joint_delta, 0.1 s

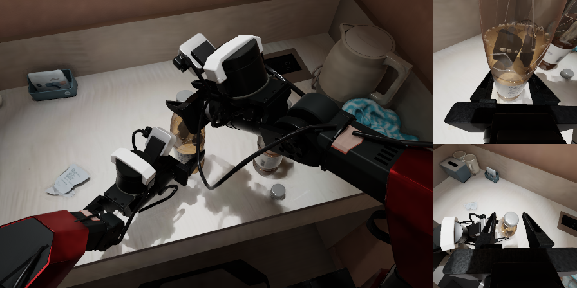R joints 34 104 -93 20 1 0, 377 -62 250, 72 50 -48, 58 -82 1, 51. L joints -49 124 -56 -51 -4 -5, 376 -57 84, 66 -70 -28, -72 -69 1, 60. Camera 29 -45 654, 51 -10 -85, -20 -98 0

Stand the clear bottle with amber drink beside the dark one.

R501504501510500500504 L499495498489503501459
